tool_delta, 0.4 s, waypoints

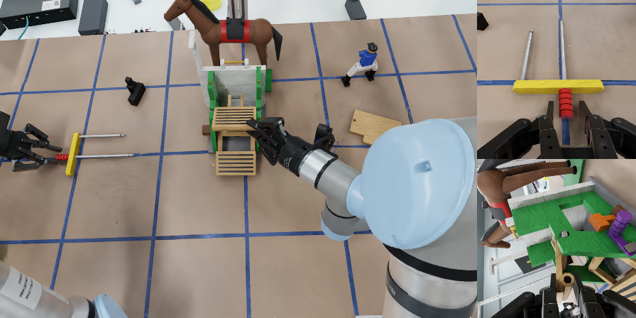R 0 652 371, -69 25 67, 0 94 -35, 23. L -560 765 361, 68 73 1, 3 -1 -100, 34. Camera 791, -5 91 40, 100 5 0

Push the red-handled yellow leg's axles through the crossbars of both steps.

R500500500500500500477 L501500512500500500501
